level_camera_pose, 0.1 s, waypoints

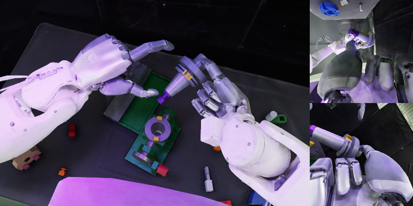R 103 491 307, -61 -24 75, -6 -93 -35, 27, tips -44 -77 198, -43 -113 200, -21 -75 99, -2 -79 92, 15 -87 82. L 5 475 282, 87 47 17, 28 -73 62, 89, tips -61 49 199, -63 153 198, -20 75 102, 0 77 96, 19 83 84. Camera 796, 0 92 40, 100 0 0
R526623327439476575494407465027t500500500i500500500m500500500r500500500l500500500 L501619321587547517528427562089t500500500i500500500m500500500r500500500l500500500

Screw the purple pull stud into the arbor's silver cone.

R523623322429477566479417448000i500501500 L502619322579561502536450579092
